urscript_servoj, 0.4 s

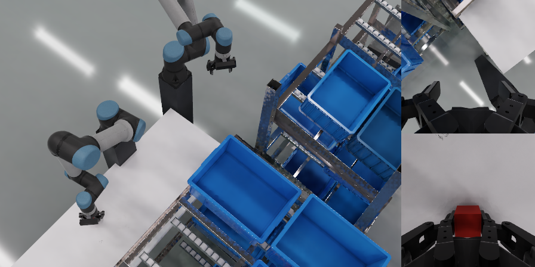R joints -261 -38 131 -182 -90 -36, 196 -638 23, -1 1 -100, -70 -71 0, 33. L joints -203 -116 117 -89 -91 17, 324 255 530, -4 0 -100, -64 -76 2, 85. Camera 1235 -990 2572, -32 38 -87, 77 64 0
servoj([-4.5542, -0.6624, 2.2782, -3.1751, -1.5738, -0.6306]) # right
rq_move(157) # right
servoj([-3.5439, -2.0265, 2.0366, -1.5456, -1.5836, 0.3003]) # left
rq_move(0) # left

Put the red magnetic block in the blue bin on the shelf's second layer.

servoj([-4.5313, -0.8580, 2.3817, -3.0913, -1.5740, -0.4985]) # right
rq_move(255) # right
servoj([-3.4769, -2.0671, 1.9659, -1.4726, -1.5842, 0.2855]) # left
